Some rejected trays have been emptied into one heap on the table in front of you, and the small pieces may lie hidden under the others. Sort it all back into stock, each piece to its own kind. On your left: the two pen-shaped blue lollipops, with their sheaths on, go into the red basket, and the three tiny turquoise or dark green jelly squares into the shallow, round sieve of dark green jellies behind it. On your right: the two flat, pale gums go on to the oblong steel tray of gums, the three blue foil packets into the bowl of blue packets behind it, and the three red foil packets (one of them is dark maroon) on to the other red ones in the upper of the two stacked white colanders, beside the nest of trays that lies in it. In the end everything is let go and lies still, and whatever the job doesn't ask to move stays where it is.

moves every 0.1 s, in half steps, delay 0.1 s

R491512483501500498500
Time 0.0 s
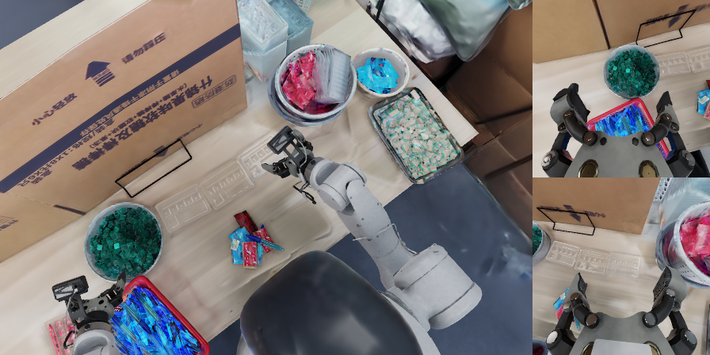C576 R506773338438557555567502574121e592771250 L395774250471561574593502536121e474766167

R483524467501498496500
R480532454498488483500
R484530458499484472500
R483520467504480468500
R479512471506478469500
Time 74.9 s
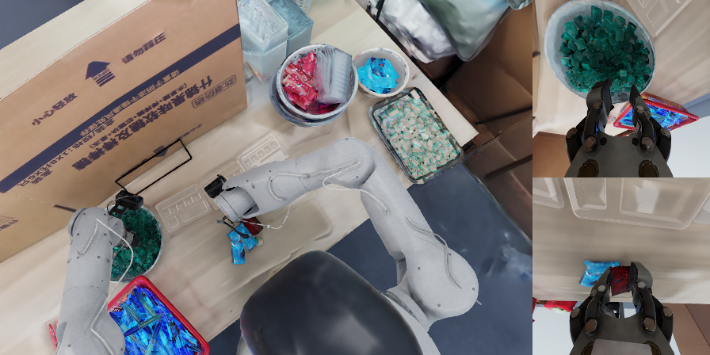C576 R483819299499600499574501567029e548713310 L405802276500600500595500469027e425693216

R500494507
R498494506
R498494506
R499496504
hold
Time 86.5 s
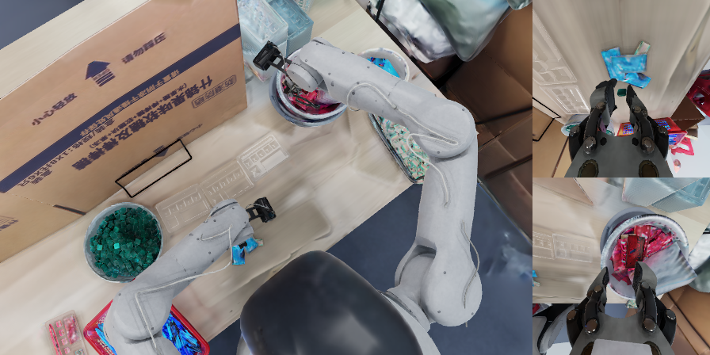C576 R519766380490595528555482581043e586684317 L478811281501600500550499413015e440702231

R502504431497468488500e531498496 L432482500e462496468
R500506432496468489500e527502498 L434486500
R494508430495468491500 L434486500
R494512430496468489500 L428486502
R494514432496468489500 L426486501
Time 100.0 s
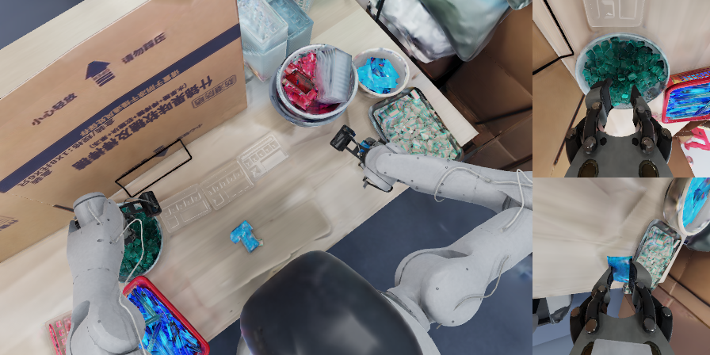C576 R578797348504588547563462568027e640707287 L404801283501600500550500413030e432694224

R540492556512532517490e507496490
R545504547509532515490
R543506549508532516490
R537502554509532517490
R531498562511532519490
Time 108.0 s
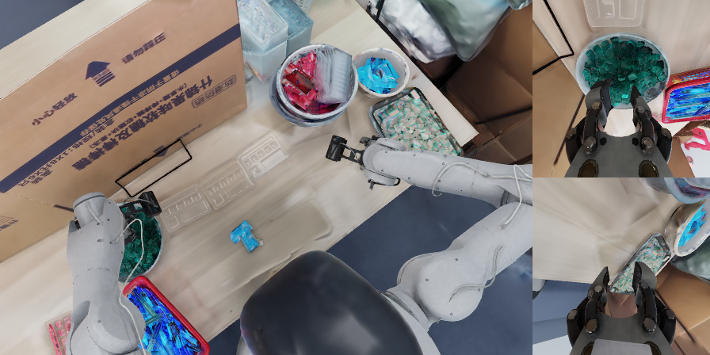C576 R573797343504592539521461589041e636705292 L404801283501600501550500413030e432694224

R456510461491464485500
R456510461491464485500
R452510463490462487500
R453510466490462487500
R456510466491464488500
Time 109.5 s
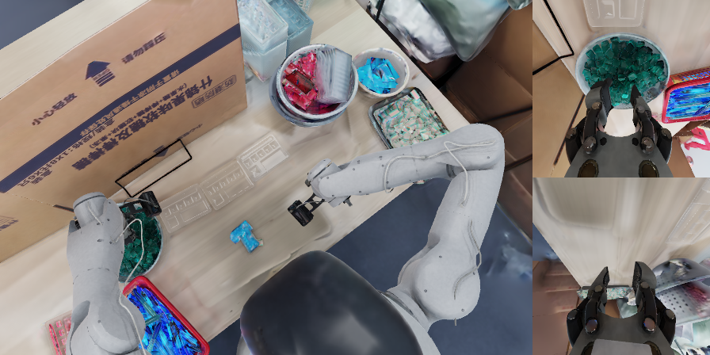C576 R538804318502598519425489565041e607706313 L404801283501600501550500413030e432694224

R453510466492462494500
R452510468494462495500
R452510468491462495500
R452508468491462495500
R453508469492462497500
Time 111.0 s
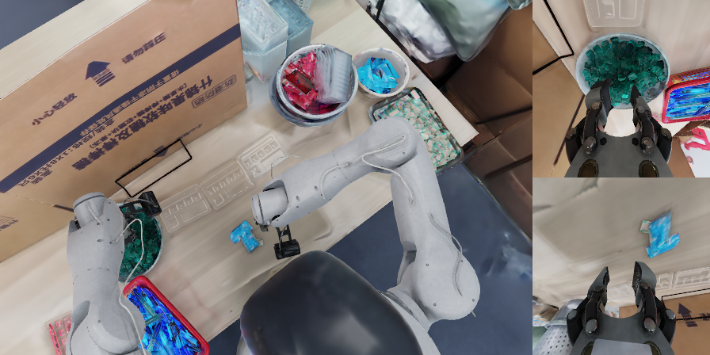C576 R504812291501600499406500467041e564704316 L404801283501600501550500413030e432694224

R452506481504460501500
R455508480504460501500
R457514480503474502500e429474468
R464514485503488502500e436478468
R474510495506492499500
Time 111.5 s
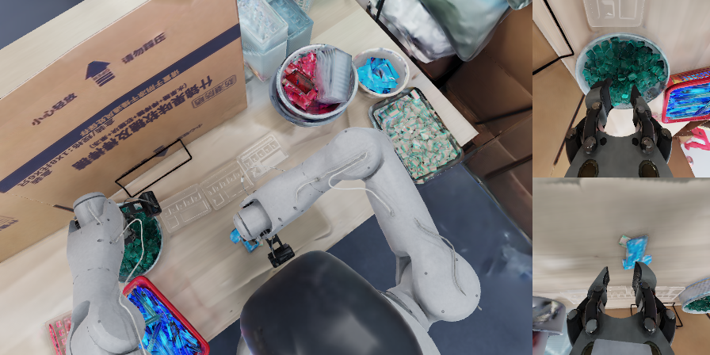C576 R494816284500600500418500443041e547699311 L404801283501600501550500413030e432694224

R478510496
R484514495
R492516491e465488476
R493514490e464480475
R492504507
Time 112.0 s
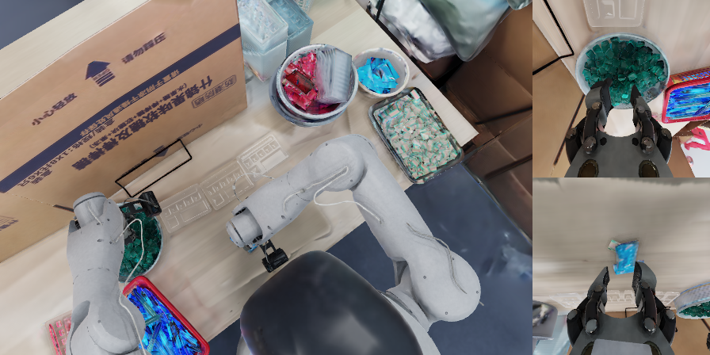C576 R490820281501600500418500442041e540699306 L404801283501600501550500413030e432694224

R490502510
R491506505
R492508501e478490483
R497510498e476488482
R498502506
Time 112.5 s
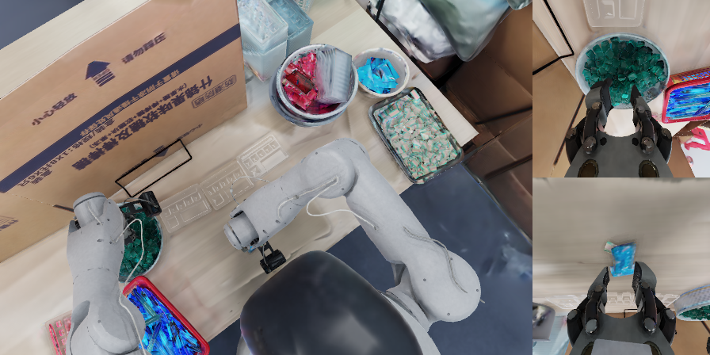C576 R489822280500600500419501442041e536698303 L404801283501600501550500413030e432694224

R494494511
R495494509
R495494509
R495494509
R495496506
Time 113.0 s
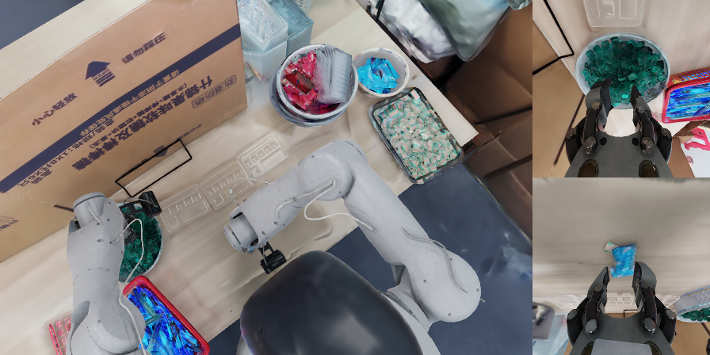C576 R489822281500600501419501442041e535697302 L404801283501600501550500413030e432694224

R498498503
hold
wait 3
R497504498
R496506495500498500500
R496510492498496499500
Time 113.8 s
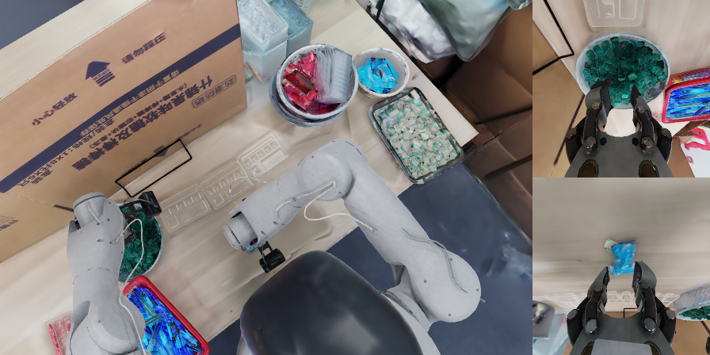C576 R488821282499600502419501442041e534697302 L404801283501600501550500413030e432694224

R499512489
R500518490e485504486
R506522489e485506486
R508520493
R505514494
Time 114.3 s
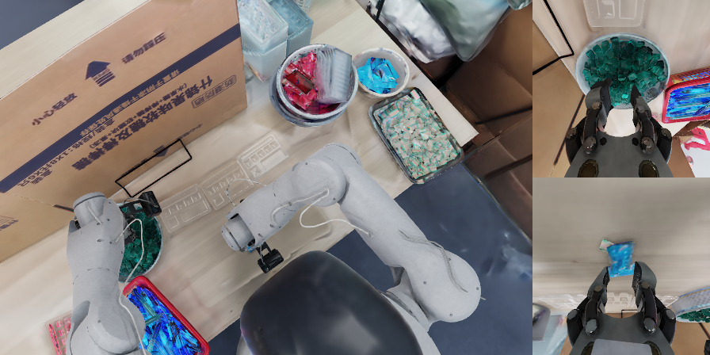C576 R487824282499600502420501441041e532697300 L404801283501600501550500413030e432694224

R506514489
R506516489
R507518490
R507518490
R507518490
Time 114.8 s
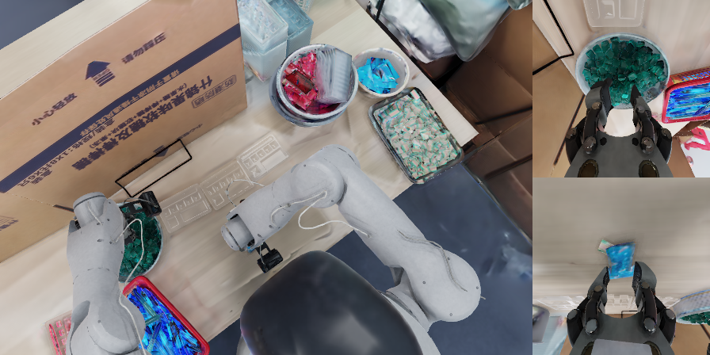C576 R486825282499600502419501441041e531699299 L404801283501600501550500413030e432694224

R507518490
R507520490
R509520489
R509514489
R506510489
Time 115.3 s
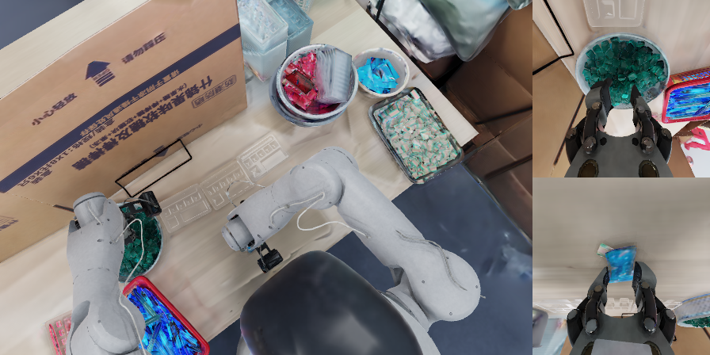C576 R487828282500600502419501441041e531701299 L404801283501600501550500413030e432694224

R505508491
R507508490
R507508490
R507508490
R505506494
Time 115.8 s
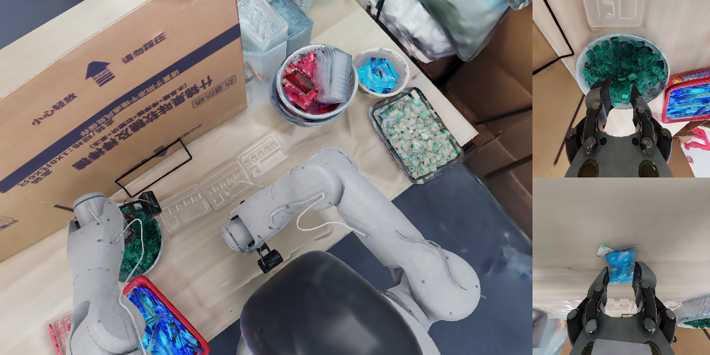C576 R487828281500600502420501441041e531701299 L404801283501600501550500413030e432694224

R502504497
hold
hold
hold
R500500500500498500479
R500500500500498500479
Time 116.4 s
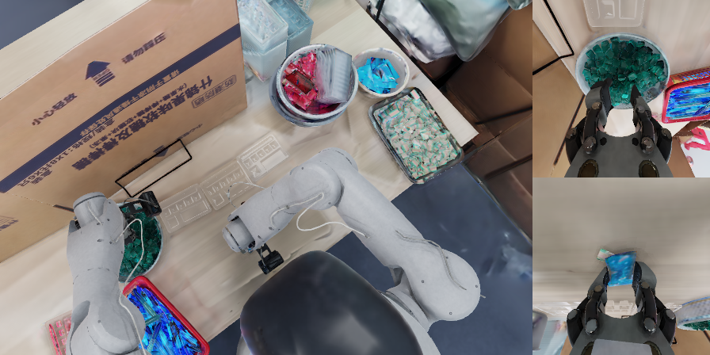C576 R487829281500600501420501440034e531702299 L404801283501600501550500413030e432694224

R500500500502500501487
R500500500502500501490
R501500498500500500491
R501500498500500500491
R501486498
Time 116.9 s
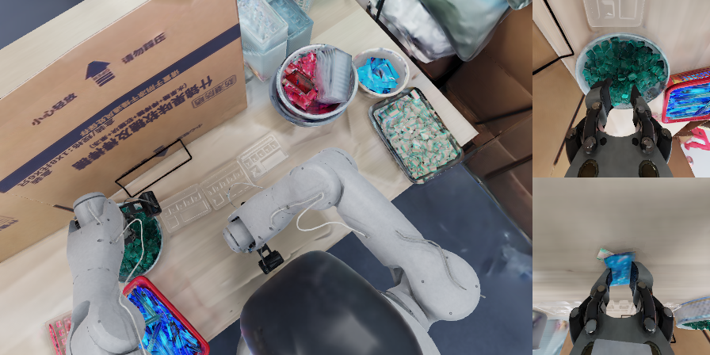C576 R487829281500600502420501440031e531700299 L404801283501600501550500413030e432694224

R501472498
R498446503
R490426510
R490448510
R490476510
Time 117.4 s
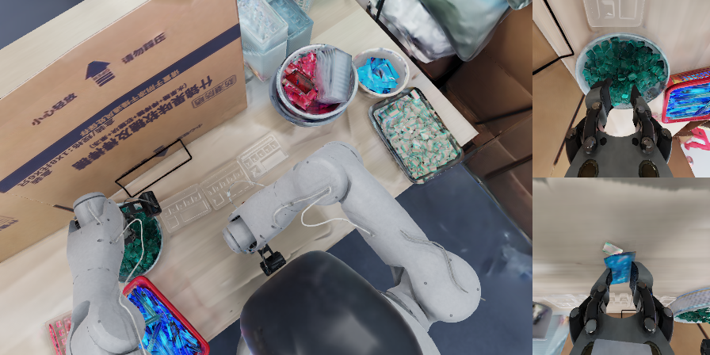C576 R488820280500600501420501440031e532695300 L404801283501600501550500413030e432694224

R494490508
R494492508
R494492508
R494492508
R496494505
R496496502
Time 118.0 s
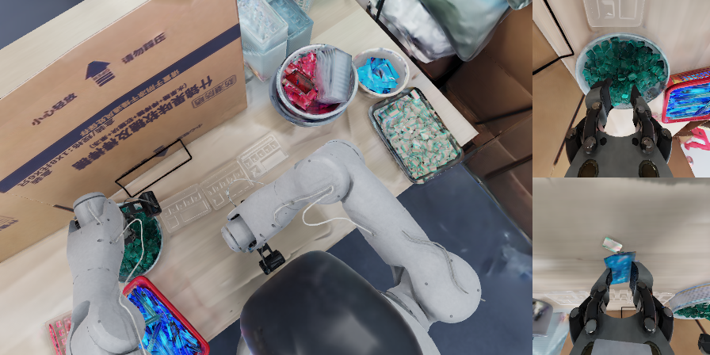C576 R488819280500600502420501440031e533693301 L404801283501600501550500413030e432694224

hold
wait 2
R519494515
R539490528
R551490539500518500490
R551490539500534500490
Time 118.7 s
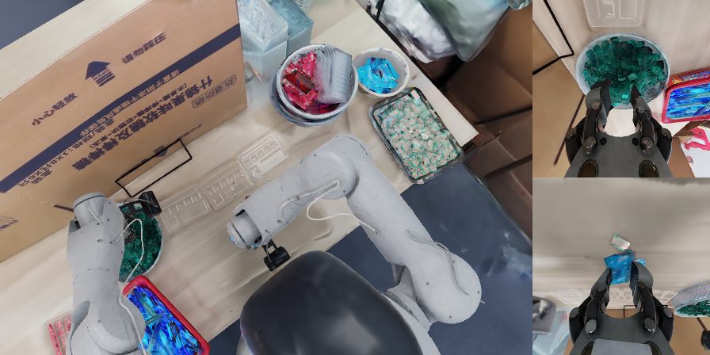C576 R493817285499600502417500444031e538691304 L404801283501600501550500413030e432694224

R552490537498540499490
R552488535498540499490 Le510494510
R550488536500540500490 Le511494511
R552490535500540500490 L496498499
R550490533500540500490
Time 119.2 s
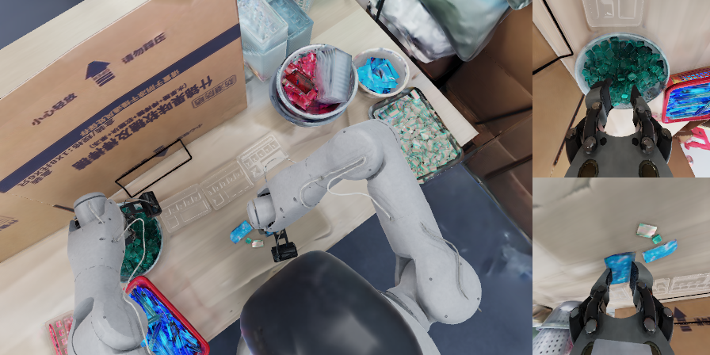C576 R506814293500600501403501477031e551688311 L404801283501600500550500413030e433694225

R549490535500540500490
R549490535504538501490
R550490536507538500490
R550490533507538500490 Le511494511
R549490535507540500490 Le513494513
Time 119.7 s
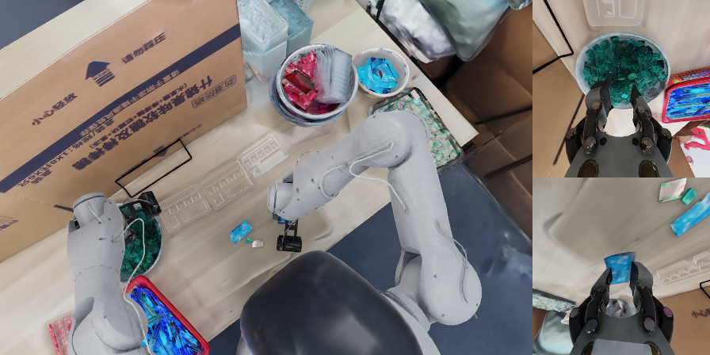C576 R518811302501600506401500513031e564686315 L404801283502600501550500414030e433693225

R550490533506540502490 L497500498
R550490533508538503490
R550490533509538502490
R551490532509540502490
R550490533508540503490e568506504
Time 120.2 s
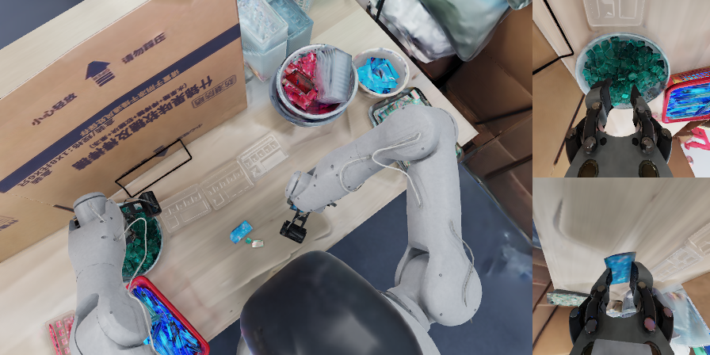C576 R530808311502599513412495547031e577684317 L404801282501600500550500413030e435693227

R551490532506538505490e573508500
R547490531507540508490 Le511496511
R550490531508540506490 Le511496511
R551490532506538505490 L495498496
R551490532506538505490
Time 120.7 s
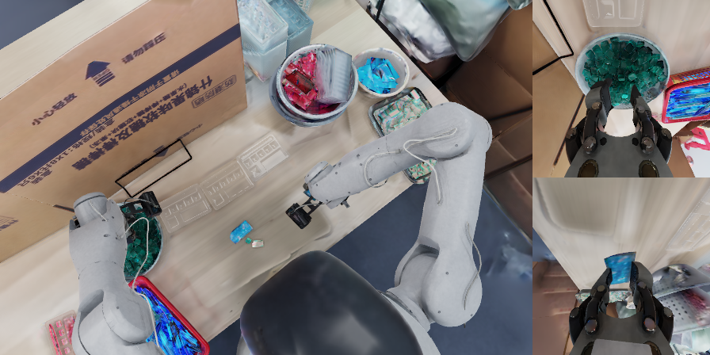C576 R542806319502598519433487573031e593685316 L404801283501600500550500413030e436692228

R550490533510540507490
R550490531510540507490e575518482
R551490529507538508490e577522479
R545490530507538510490
R548490532507538510490 Le513500510
